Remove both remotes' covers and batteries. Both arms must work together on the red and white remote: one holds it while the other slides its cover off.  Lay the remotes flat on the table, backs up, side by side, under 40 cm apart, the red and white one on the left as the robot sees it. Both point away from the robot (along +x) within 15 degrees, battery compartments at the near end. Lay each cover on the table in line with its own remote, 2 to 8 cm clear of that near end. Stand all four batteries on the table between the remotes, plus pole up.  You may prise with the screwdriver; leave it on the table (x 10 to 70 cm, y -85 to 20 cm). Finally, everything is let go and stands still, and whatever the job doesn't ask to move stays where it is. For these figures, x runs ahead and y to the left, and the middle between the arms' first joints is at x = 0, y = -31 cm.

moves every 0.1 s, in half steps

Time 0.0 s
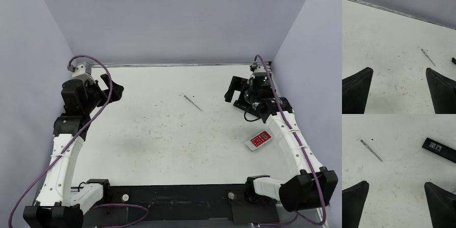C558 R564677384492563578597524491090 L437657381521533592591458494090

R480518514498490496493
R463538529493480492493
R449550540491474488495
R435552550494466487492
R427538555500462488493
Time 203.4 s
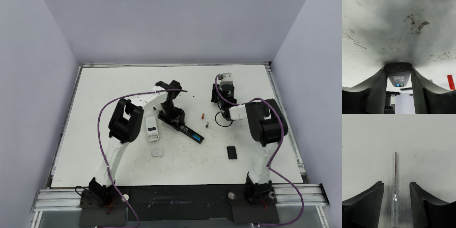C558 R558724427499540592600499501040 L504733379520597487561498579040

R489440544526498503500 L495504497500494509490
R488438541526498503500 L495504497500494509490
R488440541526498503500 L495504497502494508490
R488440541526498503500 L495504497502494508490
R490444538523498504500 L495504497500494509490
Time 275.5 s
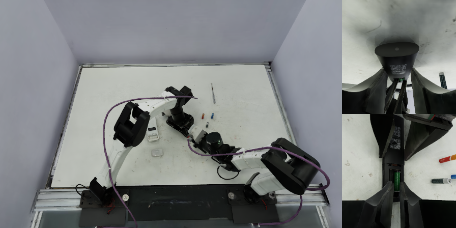C558 R525728362450550570561464570008 L514733370521596484565499576040

R508516491494502494493 L494512499502498508490
R507512492499498502493 L494512499502500508490
R507508495505496507493 L494512499502500508490
R504504493509492512493 L494510499502500508490
R501502494512490516493 L494510499502500508490
R499498495513488517493 L494510499502500508490
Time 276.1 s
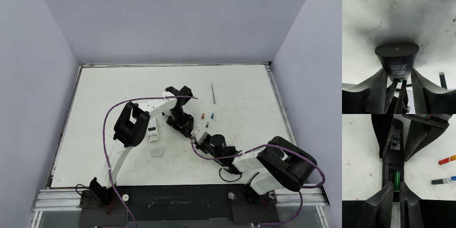C558 R525728362444543571562464570008 L514733370521596484565499576040

R498496496515488518493 L494512499502500508490
R496496495512490511493 L494512499502500508490
R496496495508494507493 L494512499502500508490
R494492499505496503493 L494512499502500508490
R492488502505496503493 L494510499502500508490
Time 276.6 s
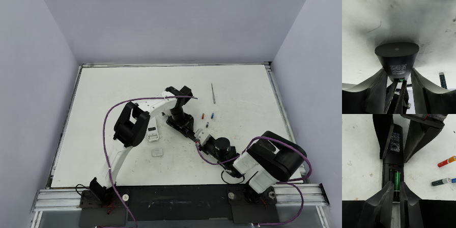C558 R525728361440535572563465570008 L514733370521596484565499576040

R490482506507496504493 L494510499502500508490
R489474507510496506493 L494510499502500508490
R485468510512496507493 L494512499502500508490
R483462513516496509493 L494512499502500508490
R483464513516496509493 L494512499502500508490
R483464513514496508493 L494510499502500508490
R483464513514496508493 L494512499502500508490
R483464513514496508493 L494512499502500508490
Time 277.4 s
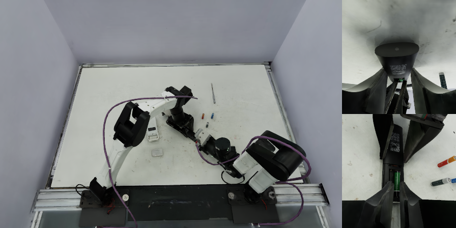C558 R525728361439534572563465570008 L514733370521596484565499576040

R483464513514496508493 L494512499502500508490
R483464513514496508493 L494510499502500508490
R483464513514496508493 L494512499502500508490
R483464513514496508493 L494512499502500508490
R483464513514496508493 L494512499502500508490
R483464513514496508493 L494512499502500508490
R483464513514496508493 L494512499502500508490
R483464513514496508493 L494512499502500508490
R483464513514496508493 L494512499502500508490
R500500500500500500493 L494512499502500508490
L494510499502500508490
L494512499502500508490
L494512499502500508490
R498490503503500502493 L494512499502500508490
R493482508507500504493 L494512499502500508490
R491474511509500508493 L494512499502500508490
R489464515513500510493 L494512499502500508490
R489464515513500510493 L494512499502500508490
R489466515513500510493 L494512499502500508490
R489466515513500510493 L494512499502500508490
R489466515513500510493 L494512499502500508490
R489466515513500510493 L494512499502500508490
R489466515513500510493 L494510499502500508490
R489466515512500507493 L494510499502500508490
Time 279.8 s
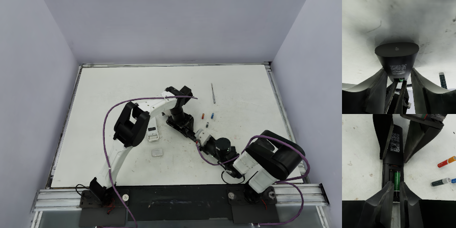C558 R525728361439534572563465570008 L514733370521596484565499576040

R489466515512500507493 L494512499502500508490
R489466515511500509493 L494510499502500508490
R490468513511502509493 L494512499502500508490
R490468513511502509493 L494512499502500508490
R490468513511500509493 L494512499502500508490
R492468514509502508493 L494512499502500508490
R492470514509502508493 L494512499502500508490
R490470513509500508493 L494512499502500508490
R490470513509502508493 L494512499502500508490
R490472513509502508493 L495510497502500508490
R490472513509500508493 L495512497502500508490
R492472514509500508493 L494512499502500508490
R491472511509500508493 L494512499502500508490
R490474510508500507493 L494512499502500508490
R490474510508500507493 L494512499502500508490
R491476511508500507493 L495512497502500508490
R491478511508500507493 L495512497504500509490
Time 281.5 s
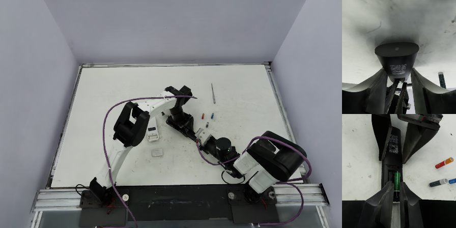C558 R524723363438528573564465568008 L514733370522596484564498576040

R492482509507500504493 L493512496504500509490
R508526491492500493493 L496512495502500508490
R525588468474500476493 L496512495502500508490
R529602466469500473493 L496512495502500508490
R528600467469500473493 L496510495502500508490
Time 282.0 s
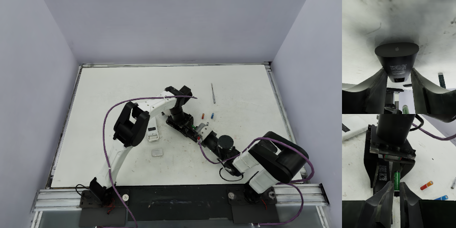C558 R521714366436515576568463564008 L514733371521596484564498576040

R523584472473500478493 L496510495502500508490
R516562479480500482493 L496510495502500508490
R511544485485500487493 L496510495502500508490
R508530491489500491493 L496510495502500508490
R503518495492500493493 L496512495502500508490
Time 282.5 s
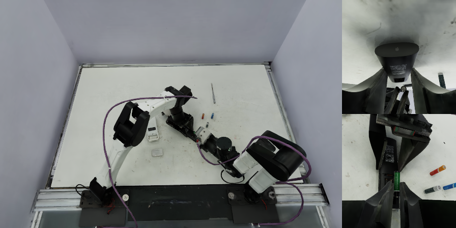C558 R524723363438527574565464567008 L514733371521596484564498576040

R501508498 L494512494502500508490
L496510495502500508490
R496492502 L496510495502500508490
R495488504 L496510495502500508490
R495488504 L496510495502500508490
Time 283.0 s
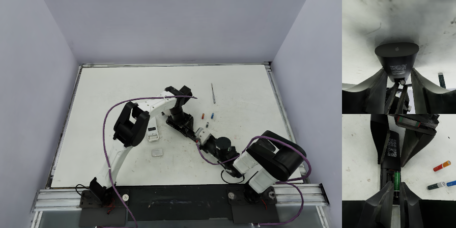C558 R524725363439531573564465568008 L514733371521596484564498576040

R495488504 L496512495502500508490
R497460505501502505493 L496512495502500508490
R499432506499504506493 L496510495502500508490
R506424510488514509493 L496510495502500508490
R510440515473524510493 L496510495502500508490
R523490513452532507493 L496506495502500508514
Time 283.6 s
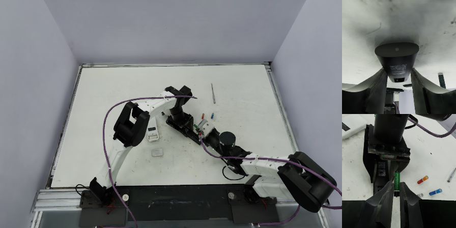C558 R524708365440522577570468564008 L514733371521596484564498576041

R531530506440534505493 L497502498502500508506
R536534505437538506493 L498496499502500508524
R538520506442540509493 L502486497500502504516
R536504509446540513493 L501486494500502504514
R534498510450540515493 L498488487497502505500
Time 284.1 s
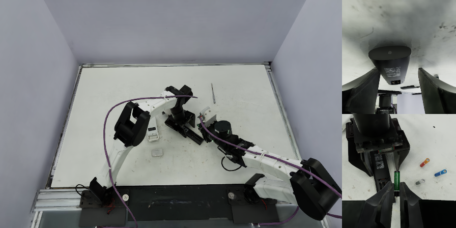C558 R528709367453544577582490556008 L515733373521597487564497577065

R532504509450542515493 L496488486497502505500
R530508508452540516493 L496488486497502505500
R530514508450542515493 L497488485497502505500
R531522506448542514493 L496488486497502505500
R529522505448540514493 L496466486497502505500
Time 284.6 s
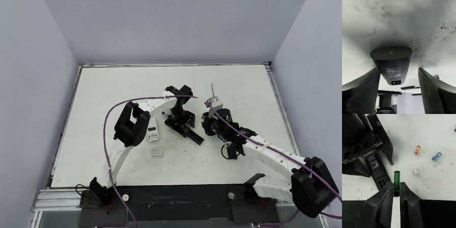C558 R532708370465559573593510536008 L514734372519597487563498577065

R525518505450540515493 L497442489
R525516505451540518493 L502418492
R521514503451538518493 L511396493499502493500
R521514500452536519493 L499382493505510491500
R517514498453534517493 L485378489510518494500
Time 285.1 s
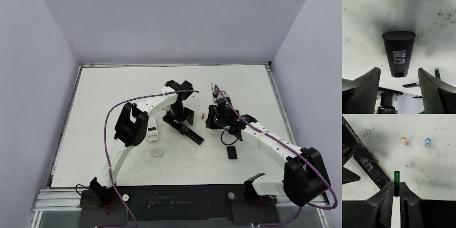C558 R537708373475573564597523510008 L511726373511598486564503576065

R512514495462528515493 L483390486511518493500
R512512495460528514493 L469384489518526492500
R513512498459530516493 L458376492527534493500
R512508500465524512493 L468386496525528489500
R513508501464528514493 L455390495527532493500
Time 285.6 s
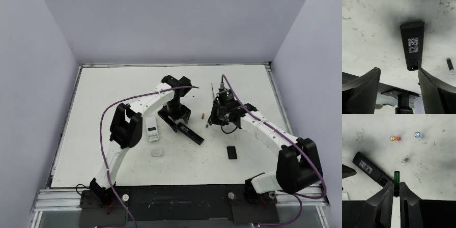C558 R540709374480582553595530490008 L503716371504600493576502565065

R514510496459530516493 L444400498528534495500
R516508500455534518493 L429406496532540500500
R518508501452536519493 L422398499535544499500
R518510496451538518493 L424392505540546498500
R516508493448538519493 L428392510541548496500
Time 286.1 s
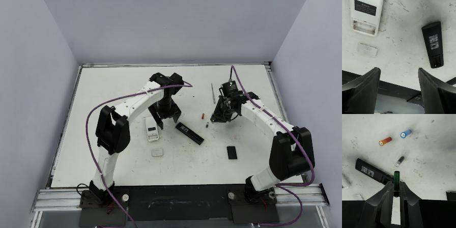C558 R544709377481590539588533466008 L488706369495600506589502546065

R514508492448538519493 L430400511543548497500
R515508490447538520493 L431406512542548499500
R517508487445538519493 L430408513542548499500
R517508487445538519493 L431408516544550500500
R514510487445540519493 L431408516545550498500
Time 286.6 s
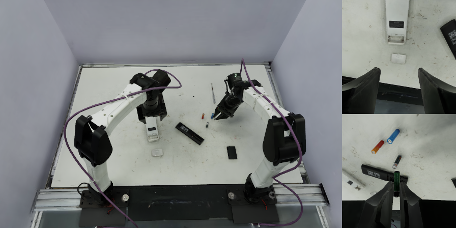C558 R548710380479596521575529441008 L472695368491597525598503520065

R513514485445540519493 L432408514545550498500
R512516484445540519493 L459424516537538496500
R512518484444540521493 L486442517528526491500
R512516486444540521493 L508460518520516489500
R512516486444540521493 L514474515515510486500
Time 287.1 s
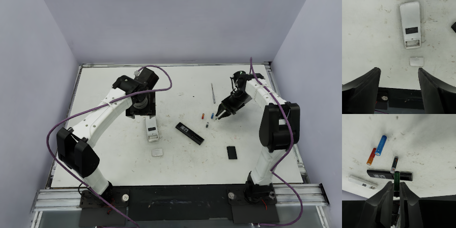C558 R551714382472596502558518420008 L463688369493593537600507504065

R511514485444540521493 L515474513513506485500
R509512484444540521493 L516474512513504485500
R503506483453532517493 L515472511512504484500
R497500480464522514493 L513474505511502485500
R494508478473514510493 L511482501506502490500
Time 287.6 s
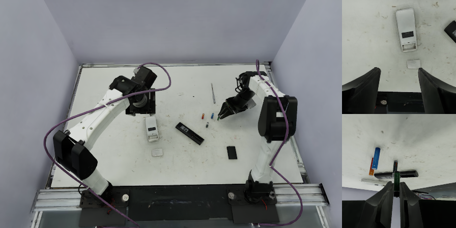C558 R554717383465593490542507410008 L464685371498590543600501502065

R491516479479510509493 L507494499501502494500
R494526483482508508493 L505504499
R495526481483508506493 L503508499
R496532479481508505493 L500508500
R495534476480508507493 L500508500
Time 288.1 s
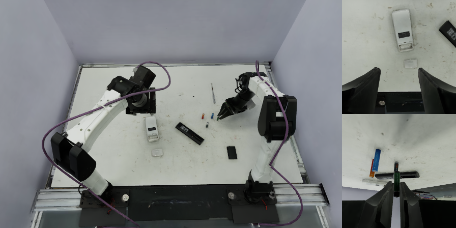C558 R554718384464593491542507409008 L465684370501590543600499501065

R495536476480506507493 L500506500
R496538475480506507493 L499506502
R496536475480506507493 L500506500
R496532475481506505493 L498506499
R496526475481506505493 L498506499
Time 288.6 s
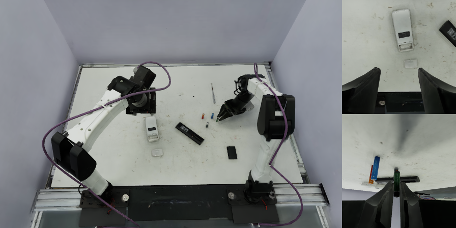C558 R554722384464593490542506409008 L465684370501590543600499501065

R496522475481506505493
R496518475480506507493
R495518472480506507493
R495518472480506507493
R495516472480506507493
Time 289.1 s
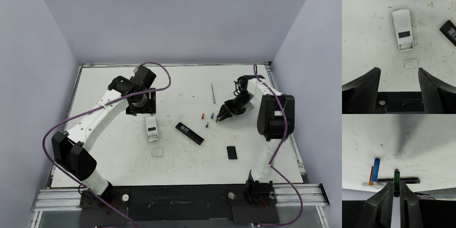C558 R554723384463592490541506409008 L465684370500591542600499501065

R496514475481506505493
R497508480486506504493
R499500486490504501493
R500494491
R502494497
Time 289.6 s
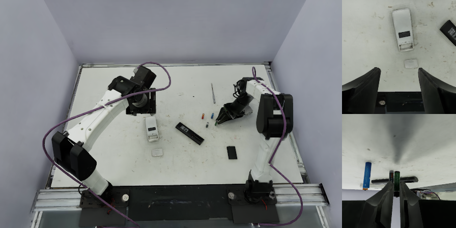C558 R553725380461591483539500408008 L465685370500591542600499501065

R502494501
R501496503
R501496503
R501496505
R501496505
R501496505
R501496505
R500496504
R501498505
R501496505
R501502505
R502508508504498500493
R502510508
R502516508
R501522507
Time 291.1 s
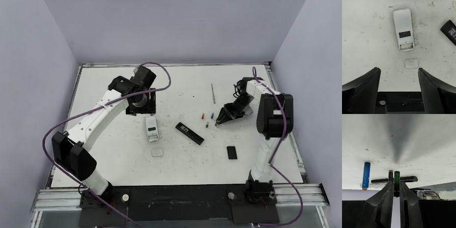C558 R553725380461591483539500408008 L465685370500591542600499501065

R501524507
R501522503
R500522500
R501520498
R500520496
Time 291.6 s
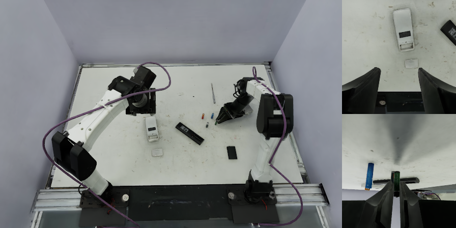C558 R553726382461591485539502408008 L465685370500591542600499501065

R500520496
R500520496
R501516494
R499510493
R500504496
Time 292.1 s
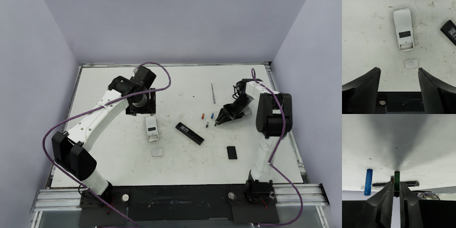C558 R553728381461591484539501408008 L465685370500591542600499501065

hold
hold
hold
R500498500500500500519
R500498500500500500519
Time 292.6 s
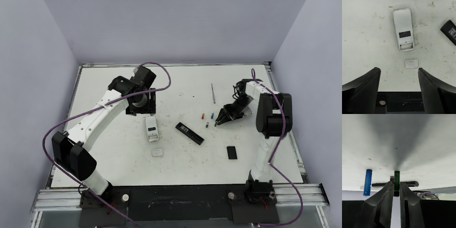C558 R553728381461591484539501408016 L465685370500591542600499501065

R500498500500500500517
hold
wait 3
R501466498
R501436498
R496408495505494499500
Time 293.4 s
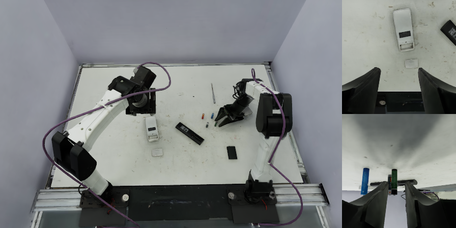C558 R553727380461590482540498408025 L465685370500591542600499501065

R492384502513488498500
R484394500524476498500
R478412494531466494500
R468438487533456494500
R464454486536450493500
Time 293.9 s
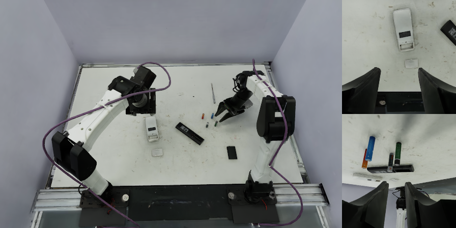C558 R550715380464592486552508415025 L465685370500591542600499501065

R465464489538450494500
R469468494541450493500
R471474495543450492500
R469478498543450492500
R469482498545450493500
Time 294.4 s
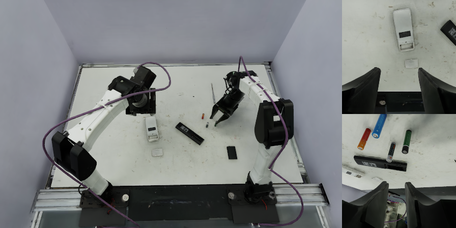C558 R545713376470595492575519436025 L465685370500591542600500501065

R469482503545450493500
R469482503547450494500
R468480507547450494500
R467480509547450494500
R466480511548450497500
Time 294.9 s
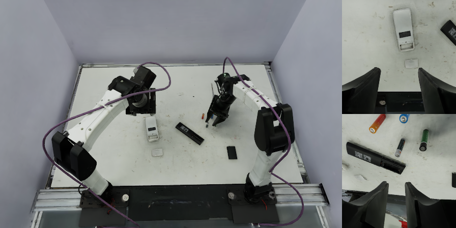C558 R539713374473596502590526465025 L465685370500591542600500501065

R465482510548450497500
R465480510548450497500
R464478511548450497500
R463476513549450498500
R463478513549450498500
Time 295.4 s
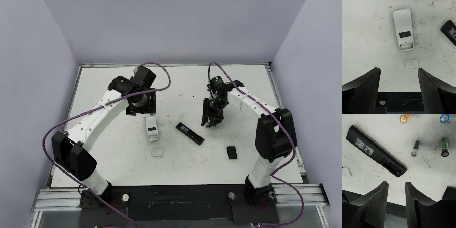C558 R534713371472596511596528497025 L465685370500591542600500501065

R463476513549452498500
R459474516551450499500
R458474517551450499500
R458474517551450499500
R456474516550452501500
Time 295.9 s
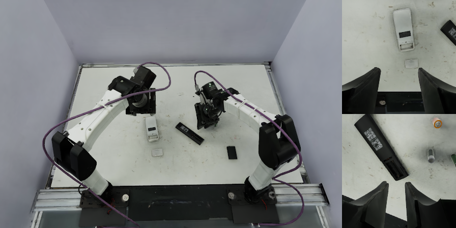C558 R528714369470593520592523531025 L465685370500591542600500501065

R455474518550452501500
R455474518552452502500
R454474520551450504511
R452476519551450504511
R450476520551450504530
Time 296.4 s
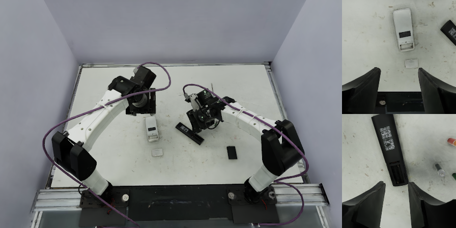C558 R523716367465590527579513559039 L465685370500591542600500501065

R448480519553450505523
R455486523544462507521
R464488528536476509507
R471486532529488510500
R472486530526492510500
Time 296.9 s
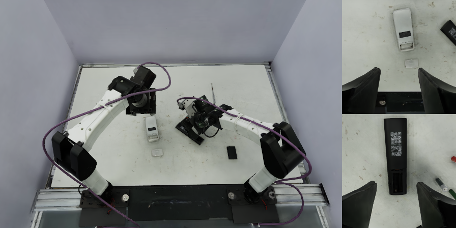C558 R520719366461587531567504574064 L465685370500591542600500501065

R474488526522494510500
R474492522520494509500
R475492520518494508500
R475494520518494508500
R474492517517496507500
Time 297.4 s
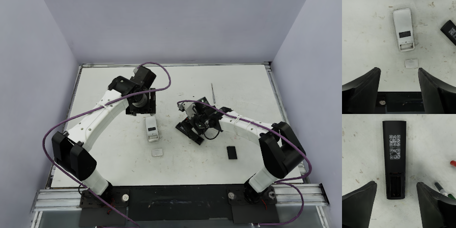C558 R520721367459585533566502575064 L465685370500591542600500501065

R474488517514496508500
R477486517514498508500
R477486517512498507500
R477486517512498507500
R478486515512498507500
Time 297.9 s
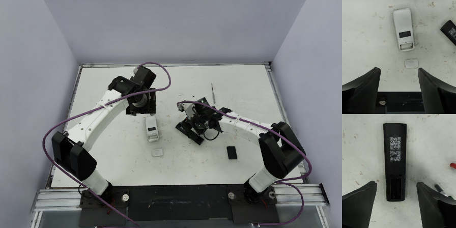C558 R519721368458584535565501576064 L465685370500591542600500501065

R480486514510498506500
R487490511509498505500
R493494508
R498496503
hold
